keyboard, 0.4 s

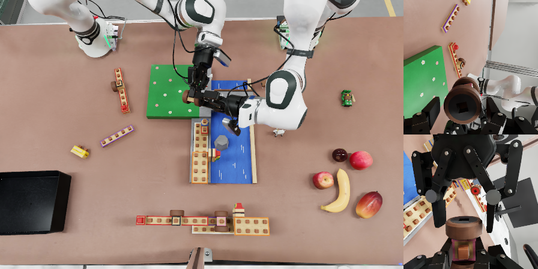R -41 799 435, -24 35 -91, -43 -88 -22, 32. L -17 793 415, -86 35 37, -37 -93 1, 68. Camera 1047, -2 94 33, 100 2 0

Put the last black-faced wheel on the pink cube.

R> x32 L> d10 r4 s4 x1
